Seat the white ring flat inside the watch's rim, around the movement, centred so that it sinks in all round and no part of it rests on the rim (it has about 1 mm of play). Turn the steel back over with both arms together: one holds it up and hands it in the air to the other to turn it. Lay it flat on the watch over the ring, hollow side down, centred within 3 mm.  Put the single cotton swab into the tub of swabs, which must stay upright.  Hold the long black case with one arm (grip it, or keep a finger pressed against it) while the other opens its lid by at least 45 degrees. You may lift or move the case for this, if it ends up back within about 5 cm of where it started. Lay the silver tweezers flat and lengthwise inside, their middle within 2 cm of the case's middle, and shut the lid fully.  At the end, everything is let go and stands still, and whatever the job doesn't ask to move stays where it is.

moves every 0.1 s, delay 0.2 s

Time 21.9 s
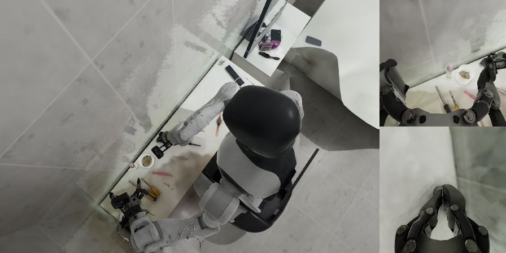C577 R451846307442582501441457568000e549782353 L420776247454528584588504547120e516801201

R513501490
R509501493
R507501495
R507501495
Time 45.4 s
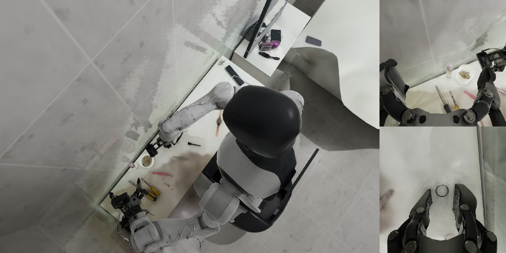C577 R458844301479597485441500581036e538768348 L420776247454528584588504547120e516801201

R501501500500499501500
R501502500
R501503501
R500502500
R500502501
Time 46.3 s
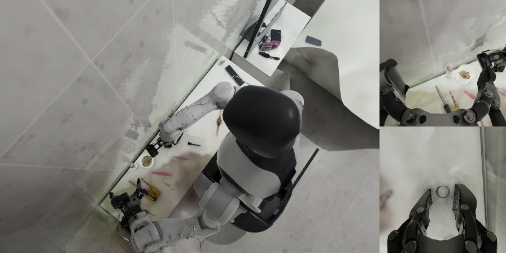C577 R458846301478596485440499580036e538769348 L420776247454528584588504547120e516801201

R500500500
R500500500
hold
hold
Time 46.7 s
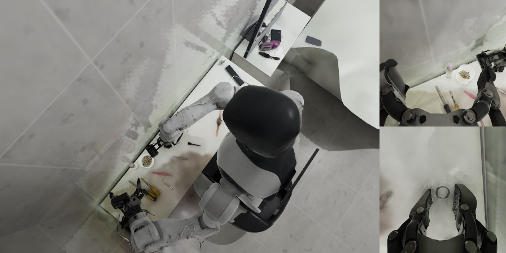C577 R458846301478596485440499580036e538769348 L420776247454528584588504547120e516801201

R500501500500500500484
R500501500500500500484
R500501501500500500489
hold
hold
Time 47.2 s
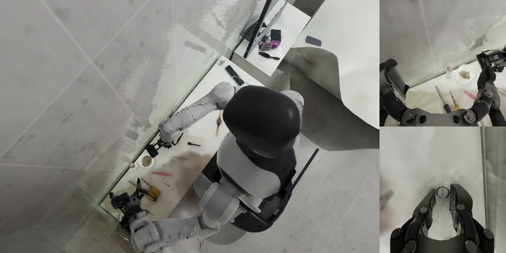C577 R458846301478596484440499580023e538769348 L420776247454528584588504547120e516801201

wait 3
R501491501 L506504507497502500460
R501481501 L511507514495504500460
R510478506500497501500 L518512523492507500460e508492481
R518478513500494502500 L521515527490508499460e508488474
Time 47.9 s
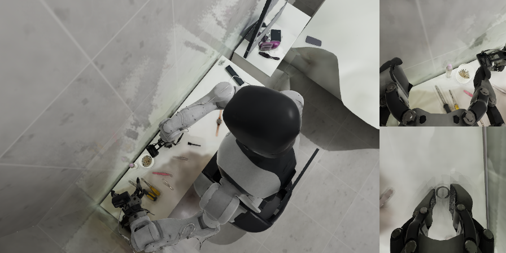C577 R460844301480597484440500580023e539769351 L422777250456530584589505545089e517800199

R523483518500494501500 L523517527489509499461
R525485517500493501500 L522516526490509500475
R527486517500492501500 L522515526490509500490e499488480
R529488518501492501500 L522515527490509500500e496484475
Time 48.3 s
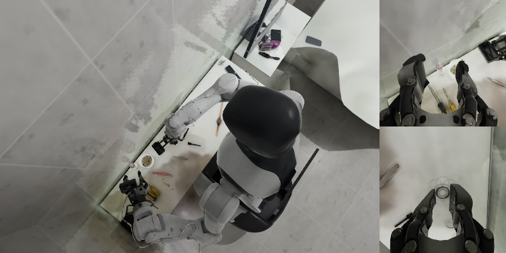C577 R470839306481596482434501575023e545767361 L430783260465542584593510534040e518797192

R529490519501492501500 L523518527489509499500
R530491518501492501500 L523518527490509499500
R529491519501493501500 L523516527490509500500e486485483
R529491519500492501500e523485526 L522516527490508500500e481482481
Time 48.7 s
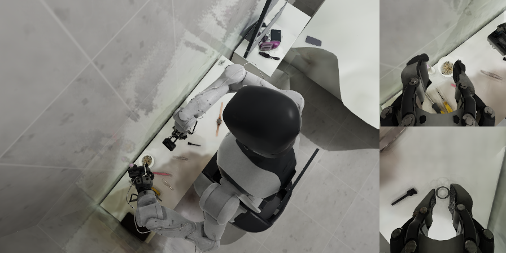C577 R483837312483597480426501567023e554766372 L439790270475554581597513521038e515792186

R530492520500492501500e524484525 L524519526489509500500
R530493520501493501500 L524519527490509499500
R530494518501492501500 L522517527491509500500
R529495518501492502500 L521517527491509500500e468485497
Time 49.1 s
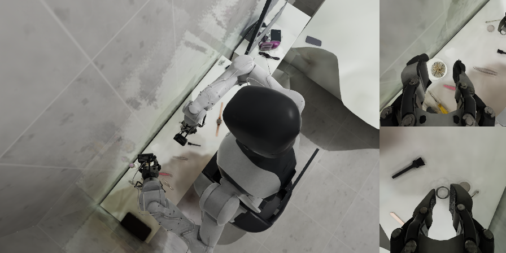C577 R496836319486596478419501559023e564763382 L447797281484565574599515509038e508787182

R529495519501493502500 L522517527491509500500e464482498
R530496519501493501500 L521519525490509500500
R530497519501492501500 L521519525490509500500
R530498519500492501500 L520518526491509500500
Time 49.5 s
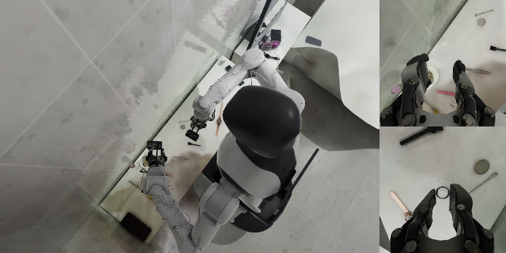C577 R509836325488597477413501549023e576760388 L456804291493574567599514495038e496784184

R530498518500493501500 L519518526491508500500e466492521
R529499519501493501500 L519519526491508500500e467492524
R529500518501493501500 L518520524490509501500
R529501518501493501500e538498503 L519520525491508500500
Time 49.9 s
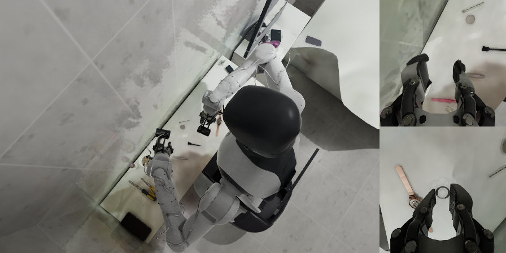C577 R522837332490596475408501539023e590758392 L464812301500583556598512482038e484783193

R530501518500493501500e539499501 L520519527492508500500e481503536
R532503515499493500500 L520519527492508500500e480498536
R525506512500495500500 L518519525491508500500
R519508508500496500500 L519520525491508500500
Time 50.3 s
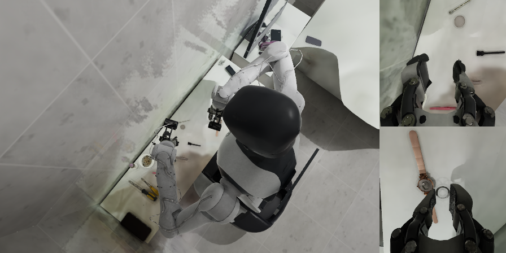C577 R535838340492597475404500528023e603757393 L472821311506589545595509470038e477785207

R517509506499496500500 L519520525492507500500
R510505503 L519521525492507500500e487494538
R504501500 L517519522492507500500e485488535
R500499498 L511515517493506501500
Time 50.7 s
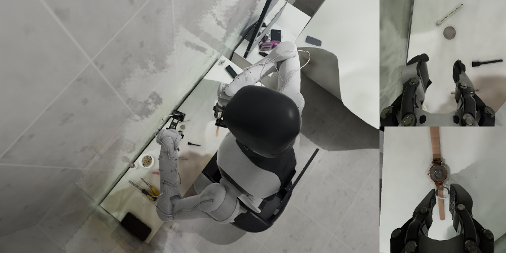C577 R541841343494597475403500524023e610756393 L480829321510594533591504460038e474786222

R500499499 L510512514495505500500
R499499499 L507509510497503500500e492490516
L504509506e488486509
L500510502498501501500
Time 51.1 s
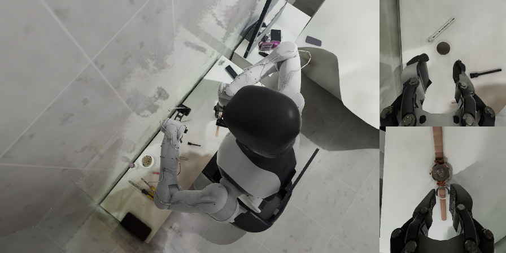C577 R541841343494597475403500524023e611756393 L484834327513596526588501453038e471783232

Re496494502 L500511500
Re496493502 L502508502
R497497503 L502507502e489486504
R498498502 L502507501499501500500e487482505
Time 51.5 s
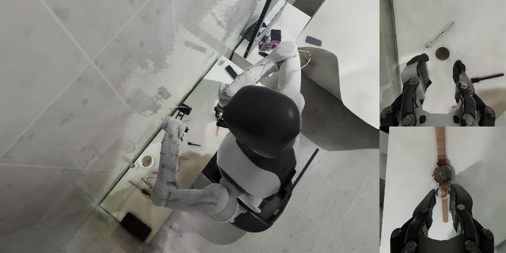C577 R542842342494596474403500523023e611756393 L484838327512596524588501453038e468780234

R498498501 L496507499
L498507501
L500505500
L501502500e494491503
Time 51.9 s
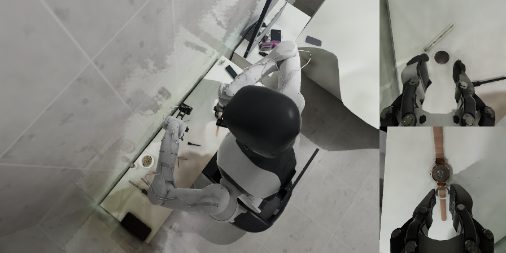C577 R541841343493596474403500523023e610755393 L485840328512597523588500452038e465776235

Le494490503
L498500499
hold
hold
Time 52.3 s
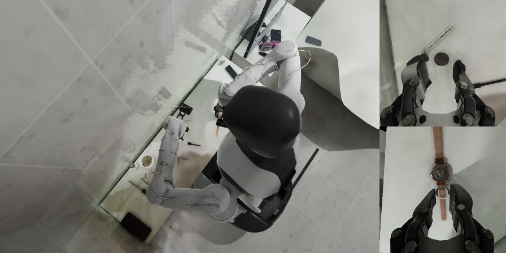C577 R541841342493596474403500523023e610755393 L485841328512597523588501452038e464775236

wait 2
R500501498
R500501495
R500501494
R501502494
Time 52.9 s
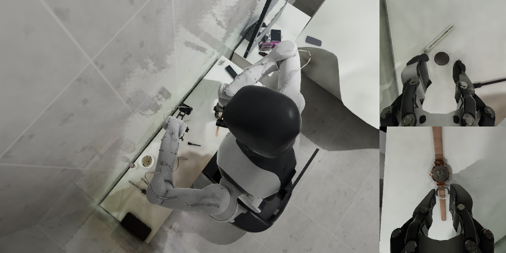C577 R541841342493596474403499524023e610755393 L485841328512597523588500452038e464775236

R501503493
R502503493
R503503492
R503504492
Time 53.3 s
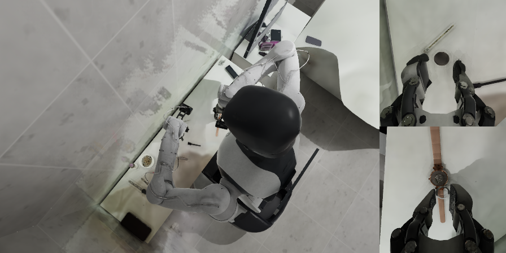C577 R539841340492597475403498524023e608755393 L485841328512597523588500452038e464775236

R503504492
R504504492
R504504491
R504504491
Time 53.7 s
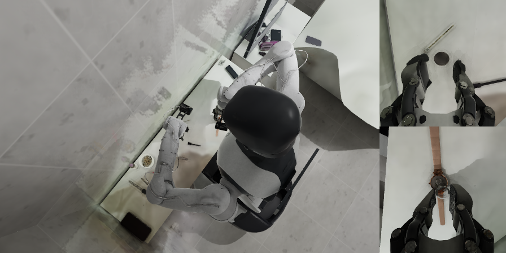C577 R539841338492597475403498524023e606756393 L485841328512597523588500452038e464775236

R504506493
R504508495
R504507496
R504505497
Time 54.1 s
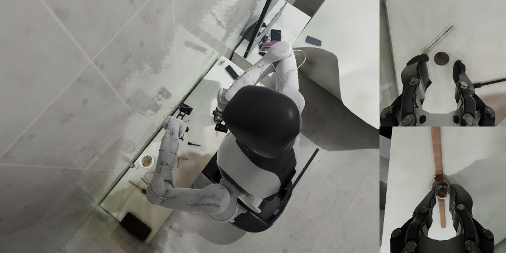C577 R539842336492596475403498523023e605757393 L485841328512597523588500452038e464775236

R503504498
R503503499
R503503499
R503502499
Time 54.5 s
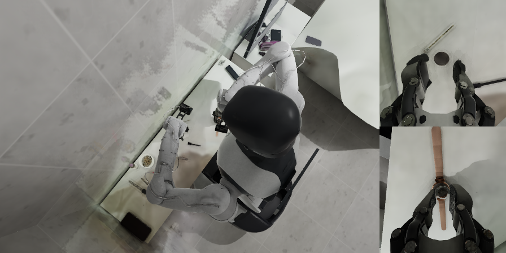C577 R539843335493596475403499523023e605757393 L485841328512597523588500452038e464775236

R502501500
R501501500
hold
hold
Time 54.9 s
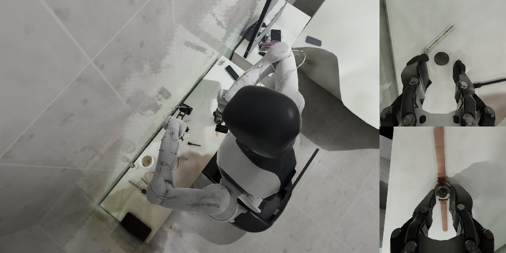C577 R540844335493596474403499523023e605758393 L485841328512597523588500452038e464775236

hold
hold
R500500499
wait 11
R500500500501501500512
R500500500501501500512
R501500499500500500509
hold
hold
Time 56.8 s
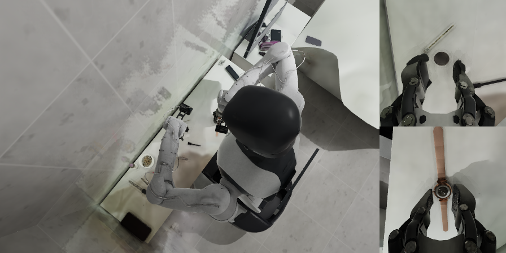C577 R540844335493597475403499524034e605758393 L485841328512597523588500452038e464775236

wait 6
R502497508
R503495514
R501494516
R497493515
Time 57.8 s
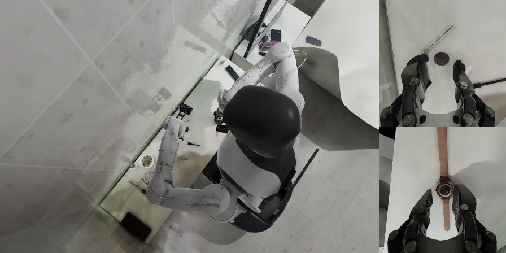C577 R543844337495597474403501524034e607757393 L485841328512597523588500452038e464775236

R496493514
R496494512
R496494511
R496494511
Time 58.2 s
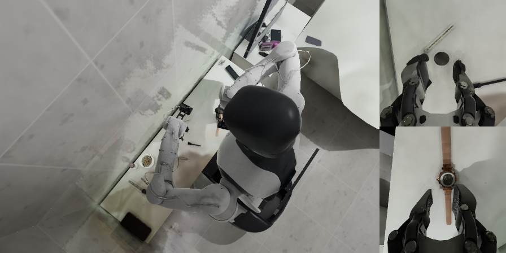C577 R543842340495596474403501524034e611755393 L485841328512597523588500452038e464775236

R495494511
R495495510
R495496508
R495496506
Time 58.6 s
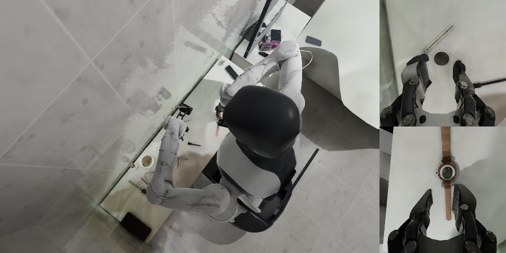C577 R544841343495596474403501524034e612754393 L485841328512597523588500452038e464775236

R495496505
R495496504
R495496504
R495496504
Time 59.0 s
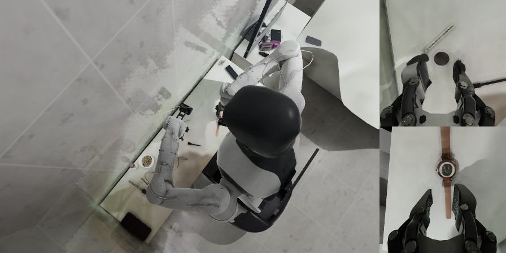C577 R544841344494597474403501524034e613754393 L485841328512597523588500452038e464775236

R496498502
R498499501
hold
hold
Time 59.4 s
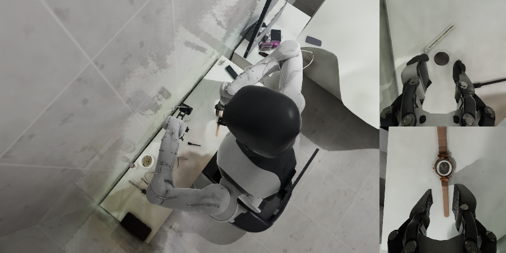C577 R543841344493597475403500524034e613754393 L485841328512597523588500452038e464775236

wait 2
L500502501
L501505501
L501505501
L503506501e496493505
L502507501e495491506
L499505500
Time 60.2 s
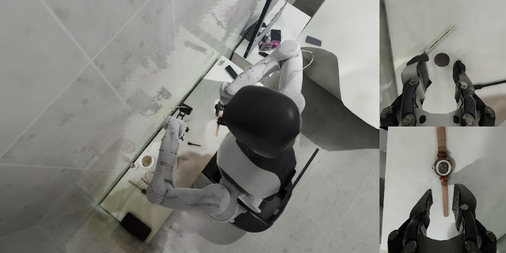C577 R543840344493597475403499524034e613754393 L486842329513596524588500452038e464774236

L498505500499500500500
L500506500
L501505501
L501504500e497495504
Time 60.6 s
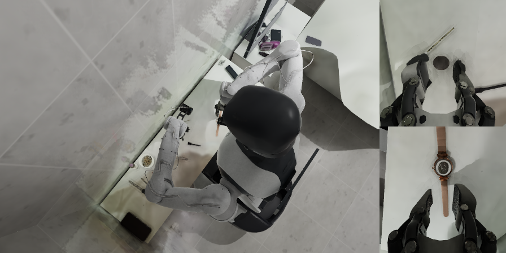C577 R543840344493597475403499524034e613754393 L486844328512597523588500452038e463772237

L501504500e497494503
L498503500
L498503500
L499503500
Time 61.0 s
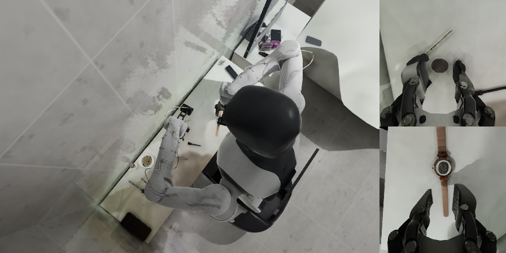C577 R543840344493597475403499524034e613754393 L486846329513597523588500452038e463772238

L500503500
L500503500
L500504499
L500500500
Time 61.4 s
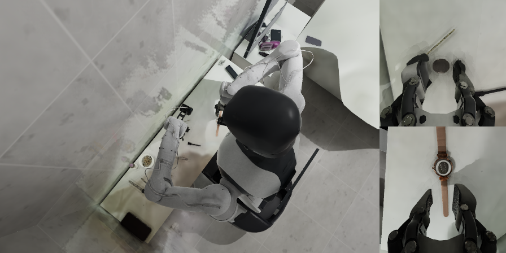C577 R543840344493597475403499524034e613754393 L486846329513596523588500452038e463771238

hold
hold
hold
hold
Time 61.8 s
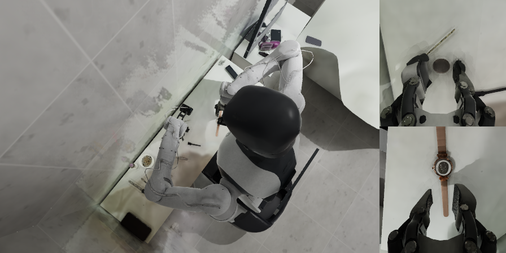C577 R543840344493597475403499524034e613754393 L486846329513597523588500452038e463771238

R498494499497501499511 L500501501500500500484
R496489498495503499511 L500501501501500500484
R491483499491507500507 L501501500501500500490
R490480499486510500500
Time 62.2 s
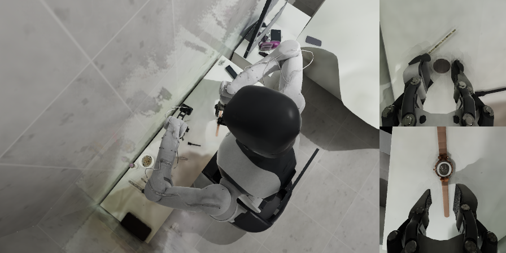C577 R542838343494596471403501526044e613753393 L486846329513596523588500452026e463772238

R488479501485511499500
R487479500485511499500
R487479499485511499500 L499490499500500500506
R488480500484511499500 L499480499e493487500
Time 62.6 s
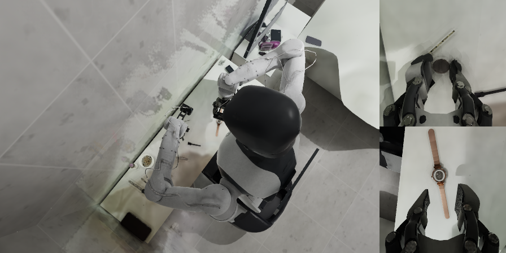C577 R538830341489587452408510538045e616751393 L486846329513596524588500452026e462771237

R488481500484511499500 L501469502507502498500e491485488
R488481500485511499500 L502467501513505497500
R488482499485511499500 L503470498516506496500
R488482499484511499500 L504473498517507496500
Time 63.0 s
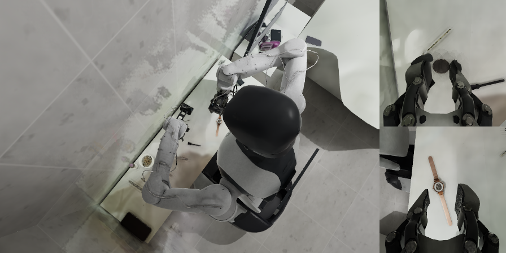C577 R533821340482574435415521548045e617750393 L487837328516594530586502449026e460768232

R489483498484511499500 L505476496517507495500
R490485498484511498500 L505476496518507495500
R491487497484511498500 L505477496518506495500
R492488496484511498500 L505477496517506495500
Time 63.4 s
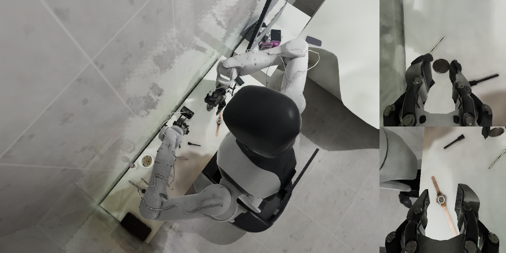C577 R527812339471558424423533554045e619750392 L489827328526582551581510442026e459765218

R492489495483511497500 L505478496517507495500
R492490496483511497500 L505479496517507495500e510502473
R493492496483510497500 L504480495517506495500e510503476
R493492496483510497500 L505480496517506495500
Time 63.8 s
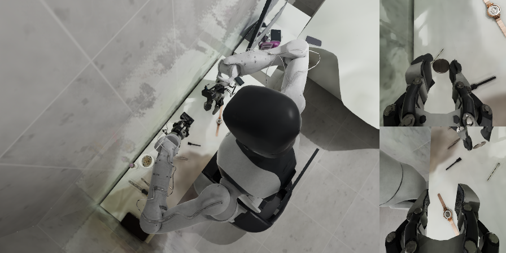C577 R521805337459539418432547556045e620751392 L491817326538565566575520437026e462763207

R492492495483511497500 L504481496517506495500
R492492495483511497500 L504482496517506495500
R493493494483510497500 L503484495517506495500
R493493494483510497500 L503483495517507495500
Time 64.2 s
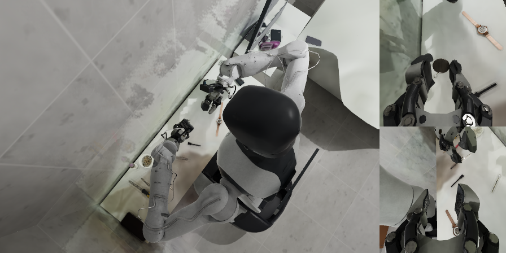C577 R516799336446520418441561553045e621752391 L494809325549543576571531437026e465764200

R493493494483510497500 L502484496517506495500
R493494493483510498500e504513496 L501484497517506495500
R493494493482510498500e504514496 L503485497517506495500
R492494493482510497500 L504485498517506495500
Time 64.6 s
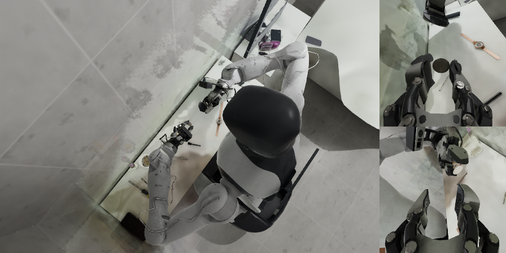C577 R512794335435502424450573546045e621755391 L496802323559519578567542439026e466765198

R489498487488506498500 L504486497517507495500
R489501481494502499500 L504488497515506495500e506517509
R493502484497500499500 L502493499509503497500e505513506
R499502492 L502491499511504496500
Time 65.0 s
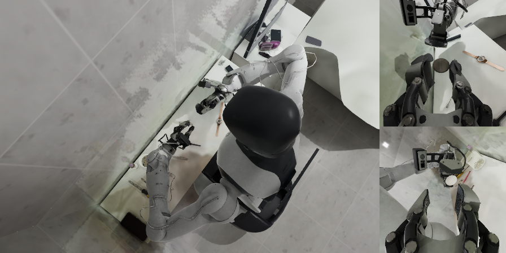C577 R506791331427491432455581538045e620759390 L498796321568496574565551443026e467770201

R502503497 L503487498516506496500
R502503498 L502493500510503497500
R502503498 L503498504503501499500
R502504498 L505498506502501499500
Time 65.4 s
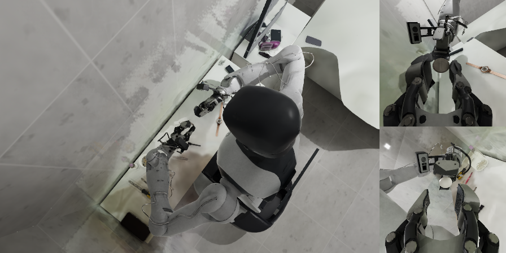C577 R505791329427491432455581537045e619760390 L499792320571482568564557448026e469774204

R502504498 L506498507
R502502498 L505498506
R501501499e503504498 L504498506502500500500
Re503505498 L504497506
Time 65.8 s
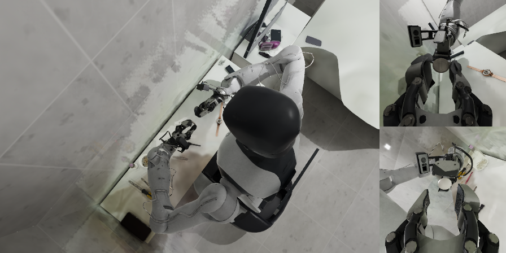C577 R506792329427491432455582536045e619760390 L501792322571480567564557449026e469776206

L505497505
L503498503
L502497502
L501498501
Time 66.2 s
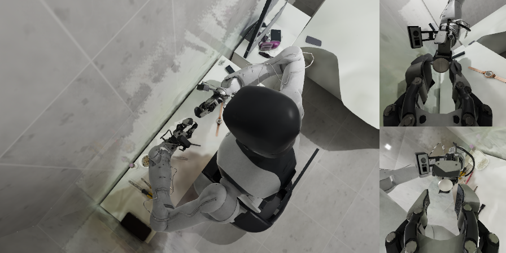C577 R506792329427491432455582536045e619761390 L503792324571479567565557450026e469777207

L501498501
L501498501
L500498501
L500498501
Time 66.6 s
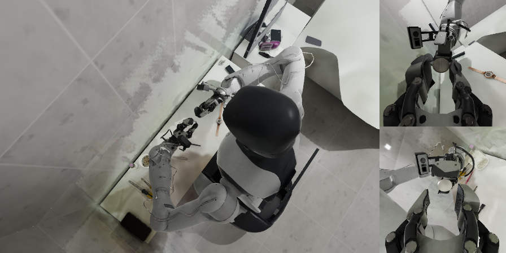C577 R506792329427491432455582536045e619761389 L503792324571479567565557450026e469777208

hold
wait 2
R499501498
R498501497
R495501493
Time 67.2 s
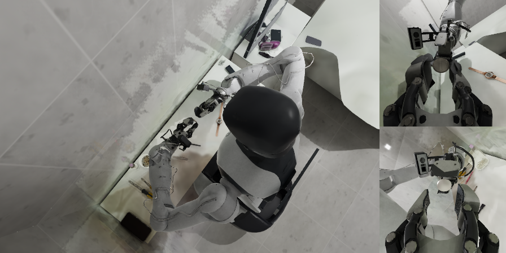C577 R506792329427491432456582536045e619761389 L503791324571479567564558450026e469777208

R494502491
R496501493
R497500494
R496500494
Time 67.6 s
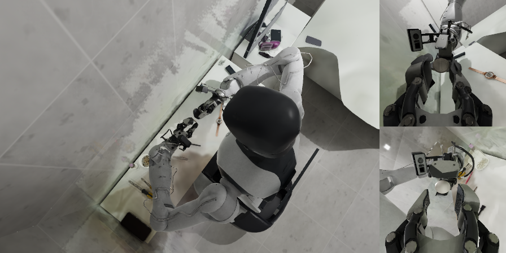C577 R504793327427491432456582536045e617763390 L503791324571479567564558450026e469777208

R496500493
R497499494
R497499494
R496499494
